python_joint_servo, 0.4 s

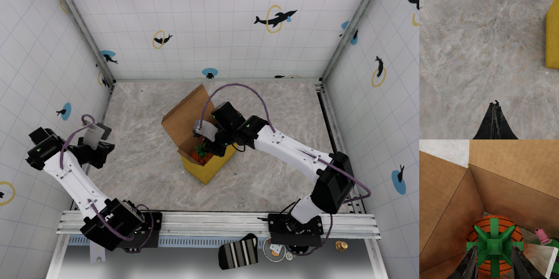R joints 50 90 77 -42 -19 -21, 233 34 209, 14 63 -76, 97 -24 -3, 29. L joints 47 62 69 -86 43 72, 198 352 262, 61 -35 -71, -49 -87 1, 0. Camera -165 -14 946, 50 4 -87, 2 -100 -3
right.servo_j([0.869, 1.563, 1.351, -0.728, -0.326, -0.369])
right.gripper.move(0.029)
left.servo_j([0.814, 1.083, 1.212, -1.500, 0.756, 1.259])
left.gripper.move(0.000)

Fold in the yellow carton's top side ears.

right.servo_j([0.857, 1.535, 1.415, -0.794, -0.334, -0.384])
right.gripper.move(0.030)
